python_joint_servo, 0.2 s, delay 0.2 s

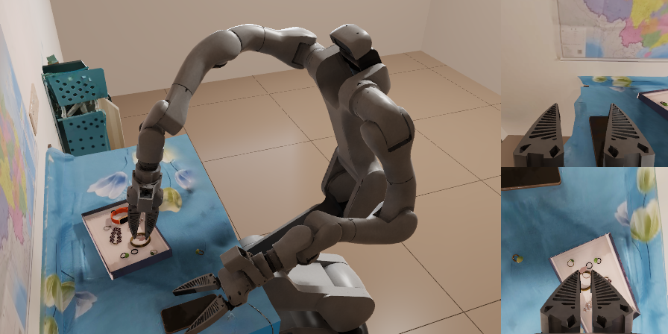R joints 41 5 -139 -63 85 -45 32, 477 -11 68, 21 1 -98, 96 -19 21, 25. L joints 91 5 -17 -136 -7 48 -12, 423 336 96, 93 0 -38, 0 -100 0, 119. Base. Camera 525 1131 1060, -27 -78 -56, -95 33 0
right.servo_j([0.708, 0.082, -2.421, -1.096, 1.487, -0.779, 0.554])
right.gripper.move(0.025)
left.servo_j([1.592, 0.090, -0.300, -2.367, -0.123, 0.835, -0.207])
left.gripper.move(0.119)
base.move(0.000, 0.000, 0.000)

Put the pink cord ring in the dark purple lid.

right.servo_j([0.722, 0.056, -2.477, -1.141, 1.349, -0.610, 0.589])
right.gripper.move(0.021)
